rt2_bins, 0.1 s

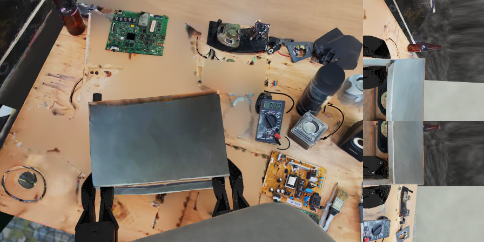R 349 -96 163, 99 7 -11, 7 -100 -1, 9. L 332 196 162, 99 6 -12, 6 -100 -1, 9. Camera 147 9 975, 36 -1 -93, -3 -100 0

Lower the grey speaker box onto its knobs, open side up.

0 130 128 131 128 131 128 255 130 128 131 128 130 128 255
